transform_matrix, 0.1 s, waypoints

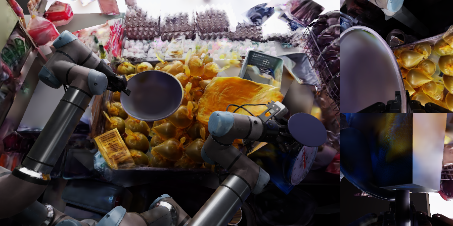R 315 -601 408, 3 -94 -34, 100 4 0, 24. L 541 31 346, -12 -56 -82, 14 81 -58, 8. Camera 3 -206 1075, 51 6 -86, 3 -100 -5
right matrix: -0.016 0.999 0.035 0.315 0.337 0.038 -0.941 -0.601 -0.941 -0.003 -0.337 0.408; gripper: 0.024
left matrix: -0.983 0.137 -0.124 0.541 0.183 0.806 -0.562 0.031 0.023 -0.575 -0.818 0.346; gripper: 0.008

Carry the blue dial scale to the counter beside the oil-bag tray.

right matrix: -0.017 0.999 0.036 0.314 0.338 0.040 -0.940 -0.613 -0.941 -0.004 -0.339 0.395; gripper: 0.000
left matrix: -0.983 0.138 -0.122 0.541 0.183 0.807 -0.562 0.031 0.021 -0.574 -0.818 0.346; gripper: 0.000
